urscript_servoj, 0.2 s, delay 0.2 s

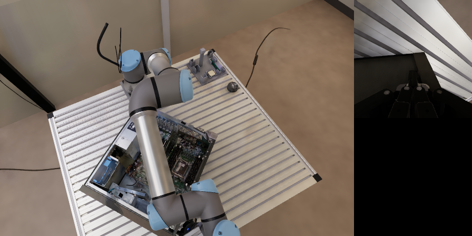R joints 77 -31 40 -93 -112 133, 808 -155 84, -18 -34 -92, 58 -79 18, 0. Camera 769 -145 997, -41 22 -89, 48 88 0
servoj([1.3502, -0.5476, 0.7028, -1.6169, -1.9556, 2.3201])
rq_move(255)

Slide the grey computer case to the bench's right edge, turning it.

servoj([1.3056, -0.5674, 0.7319, -1.6183, -1.9536, 2.3392])
rq_move(254)
